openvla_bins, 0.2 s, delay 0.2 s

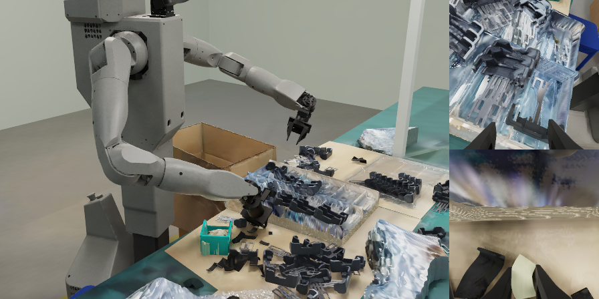R 138 276 1855, 29 63 72, 78 28 -55, 18. L 292 -40 2170, -41 78 -48, -91 -37 17, 41. Camera 909, 0 -94 -34

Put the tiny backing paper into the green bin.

129 126 128 128 128 127 36 128 128 128 128 128 128 118
